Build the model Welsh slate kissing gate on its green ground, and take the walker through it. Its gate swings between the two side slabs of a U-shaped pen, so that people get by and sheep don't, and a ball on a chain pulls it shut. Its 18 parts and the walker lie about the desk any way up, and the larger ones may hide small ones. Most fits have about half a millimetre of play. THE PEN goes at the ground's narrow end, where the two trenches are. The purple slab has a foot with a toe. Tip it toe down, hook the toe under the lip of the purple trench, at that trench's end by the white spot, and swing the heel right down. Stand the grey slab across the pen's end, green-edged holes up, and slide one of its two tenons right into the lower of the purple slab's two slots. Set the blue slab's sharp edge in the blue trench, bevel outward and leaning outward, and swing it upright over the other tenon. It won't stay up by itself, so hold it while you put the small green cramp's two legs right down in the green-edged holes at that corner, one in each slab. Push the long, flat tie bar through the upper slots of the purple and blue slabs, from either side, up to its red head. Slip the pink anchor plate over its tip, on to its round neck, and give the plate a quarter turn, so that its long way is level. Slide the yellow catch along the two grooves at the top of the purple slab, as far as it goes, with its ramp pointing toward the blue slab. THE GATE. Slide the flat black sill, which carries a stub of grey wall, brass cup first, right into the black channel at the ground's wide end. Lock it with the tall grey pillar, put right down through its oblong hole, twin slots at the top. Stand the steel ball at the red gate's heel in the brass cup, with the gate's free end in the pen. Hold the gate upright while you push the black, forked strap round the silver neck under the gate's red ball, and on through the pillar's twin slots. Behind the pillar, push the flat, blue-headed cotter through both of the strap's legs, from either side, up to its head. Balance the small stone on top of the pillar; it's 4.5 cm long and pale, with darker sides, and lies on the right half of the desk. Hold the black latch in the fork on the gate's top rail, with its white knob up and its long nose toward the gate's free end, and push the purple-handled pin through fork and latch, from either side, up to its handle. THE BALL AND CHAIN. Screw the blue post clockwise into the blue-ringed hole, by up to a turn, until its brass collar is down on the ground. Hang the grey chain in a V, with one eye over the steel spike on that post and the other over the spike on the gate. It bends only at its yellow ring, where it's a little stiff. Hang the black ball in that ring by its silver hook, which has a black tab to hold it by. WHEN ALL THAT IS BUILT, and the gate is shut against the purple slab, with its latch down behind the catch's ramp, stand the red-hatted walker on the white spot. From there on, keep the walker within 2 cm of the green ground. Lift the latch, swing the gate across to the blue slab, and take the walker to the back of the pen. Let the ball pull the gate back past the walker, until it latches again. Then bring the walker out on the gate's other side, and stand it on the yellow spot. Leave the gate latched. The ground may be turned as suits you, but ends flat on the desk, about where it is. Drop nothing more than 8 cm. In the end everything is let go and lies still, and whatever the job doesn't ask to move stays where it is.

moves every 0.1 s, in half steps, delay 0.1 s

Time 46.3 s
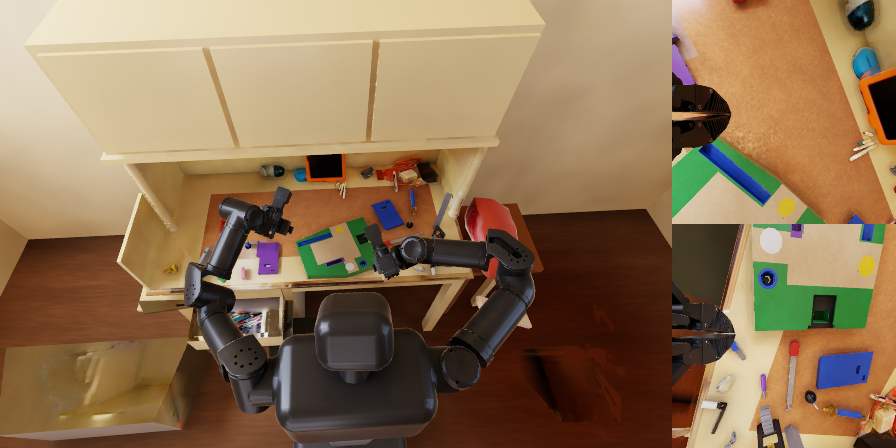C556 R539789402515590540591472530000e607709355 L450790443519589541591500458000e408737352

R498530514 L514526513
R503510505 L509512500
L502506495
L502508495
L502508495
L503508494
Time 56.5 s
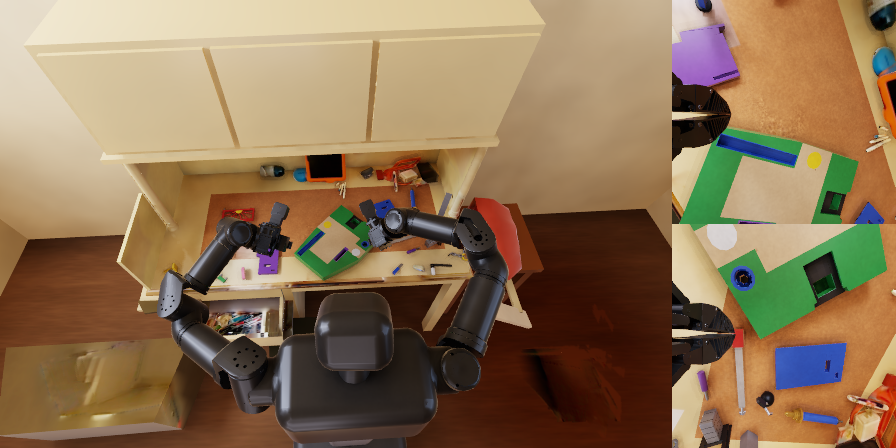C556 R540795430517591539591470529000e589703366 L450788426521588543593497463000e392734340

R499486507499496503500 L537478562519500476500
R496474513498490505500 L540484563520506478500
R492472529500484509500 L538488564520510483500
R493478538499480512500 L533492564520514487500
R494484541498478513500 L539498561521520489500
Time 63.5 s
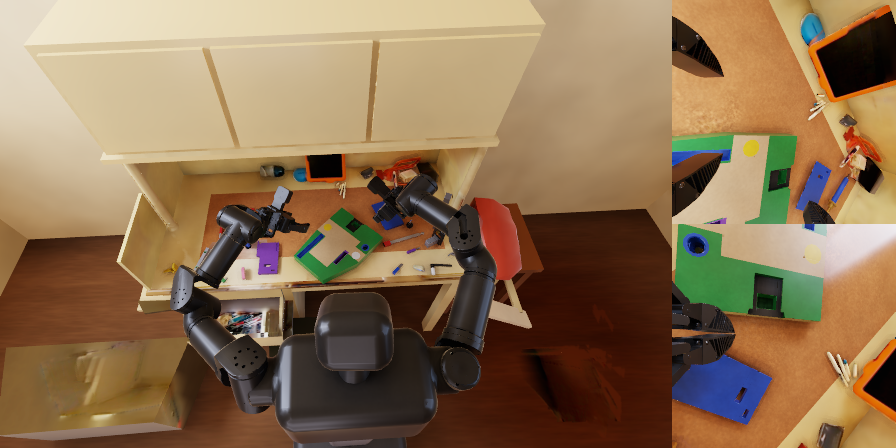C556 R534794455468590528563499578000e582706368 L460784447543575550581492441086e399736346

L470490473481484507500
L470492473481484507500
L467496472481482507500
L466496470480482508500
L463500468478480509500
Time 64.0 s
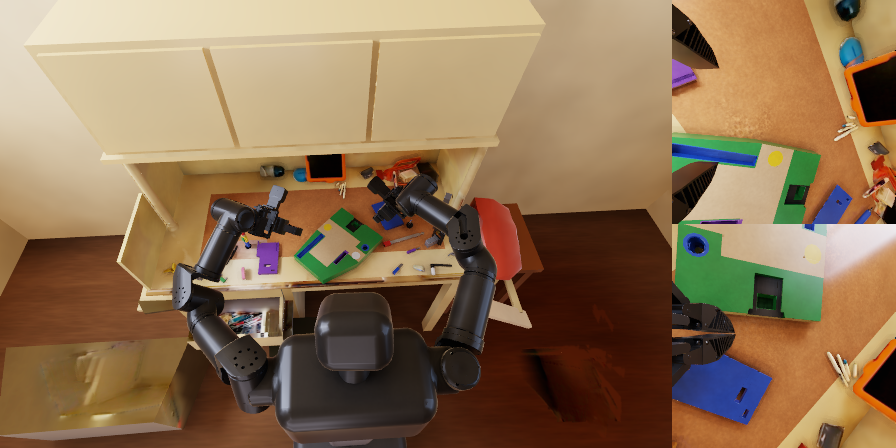C556 R534794455468590528563499578000e582706368 L452783439531585542588491454095e401735348

L462504466476478510500e503472510
L461506464475478508500e491460505
L447512464475476513500
L449518463475476513500
L450524461472476515500
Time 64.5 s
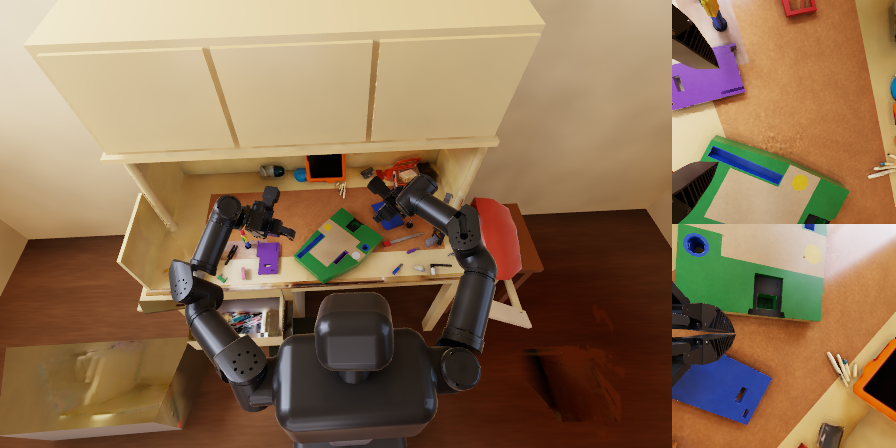C556 R534794455468590528563499578000e582706368 L442784428516595526597491476095e402728350

L446528458470474516500e491460500
L446538458472474515500e491464500
L442546458473474517500
L458554468480482513500
L474556480487488509500
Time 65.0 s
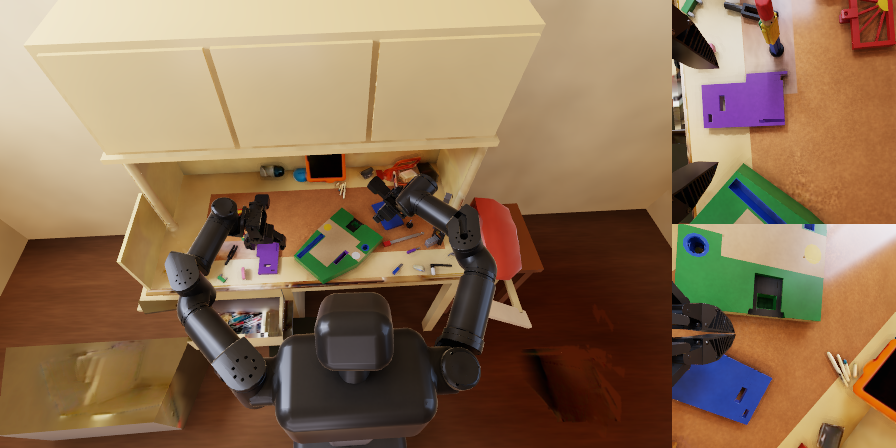C556 R534794455468590528563499578000e582706368 L432791419503600505600497497095e400722351

L493534490493496504500e505496504
L497516495e501490502
L495498503
hold
hold
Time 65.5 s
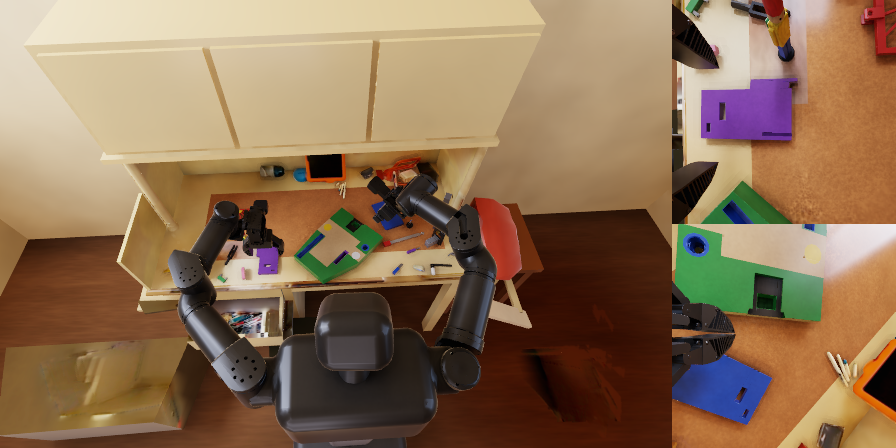C556 R534794455468590528563499578000e582706368 L428798416499600499600501502095e401722351

hold
hold
hold
hold
hold
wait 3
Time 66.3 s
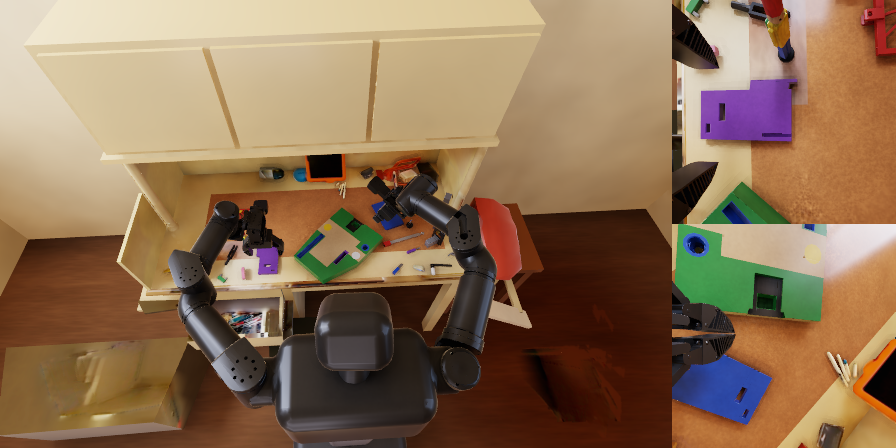C556 R534794455468590528563499578000e582706368 L428798416499600499600501502095e401723351

hold
L500526500502498499500
L502552499
L503556494
L502544495
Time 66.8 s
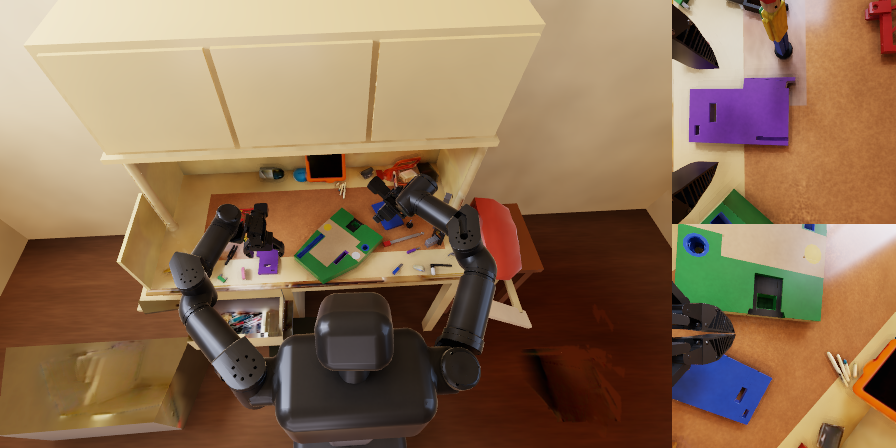C556 R534794455468590528563499578000e582706368 L428804416499600500600501502095e401725351

L502536499
L502536499
L504522498
L502508499
hold
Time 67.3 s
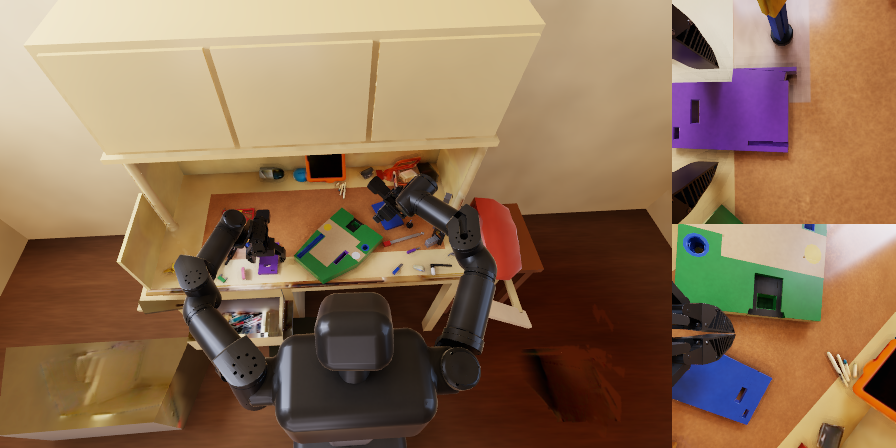C556 R534794455468590528563499578000e582706368 L428812416499600500600501502095e403728351

hold
hold
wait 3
L501500497501500497460
L501500497501500497460
L497500499500500500460
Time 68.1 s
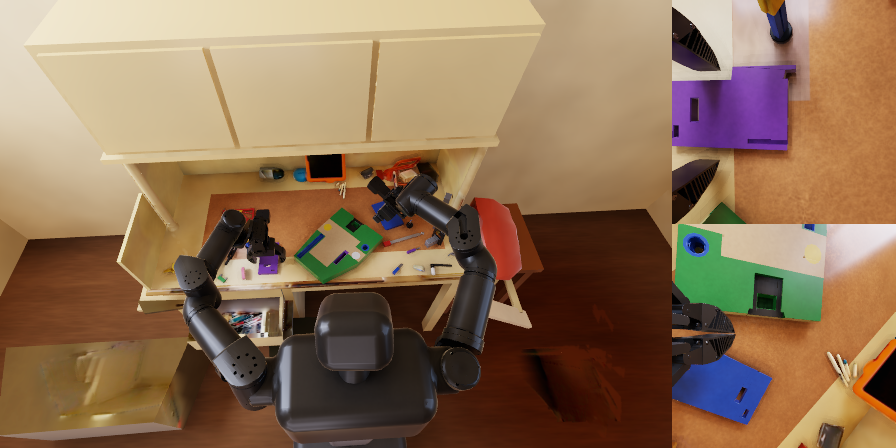C556 R534794455468590528563499578000e582706368 L428812416500600500600500502085e402729351

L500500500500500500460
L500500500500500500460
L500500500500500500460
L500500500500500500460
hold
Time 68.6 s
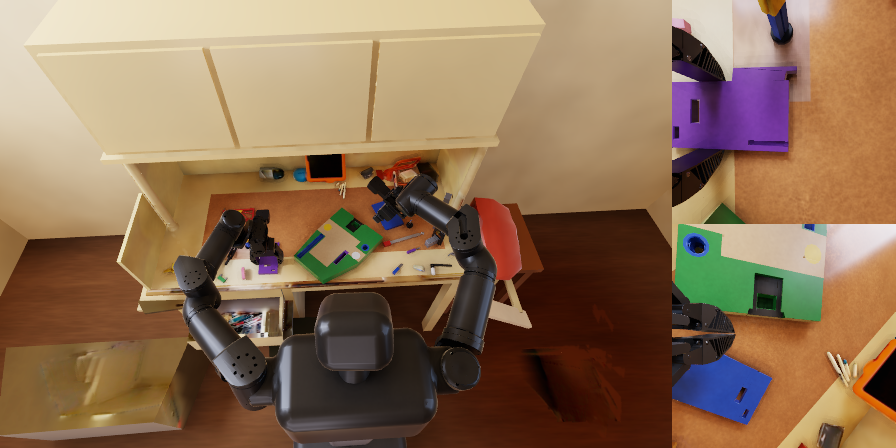C556 R534794455468590528563499578000e582706368 L428812416500600500600500503072e402728351

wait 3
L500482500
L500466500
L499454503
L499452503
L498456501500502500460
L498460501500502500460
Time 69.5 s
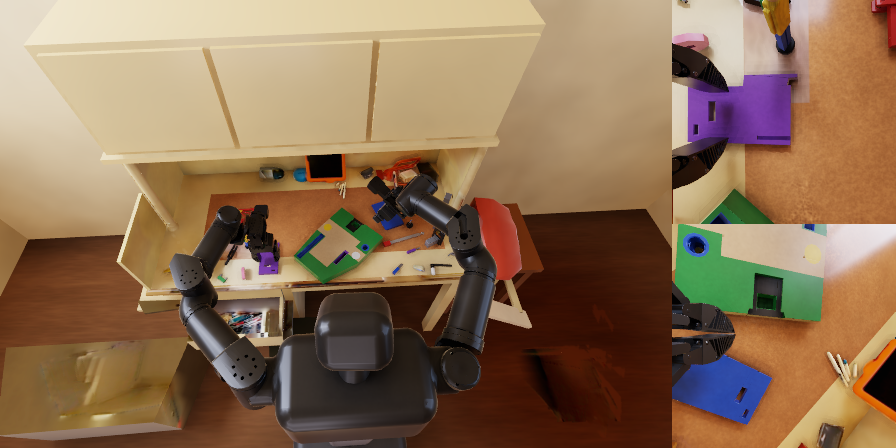C556 R534794455468590528563499578000e582706368 L429803416500600500600500502044e401725351

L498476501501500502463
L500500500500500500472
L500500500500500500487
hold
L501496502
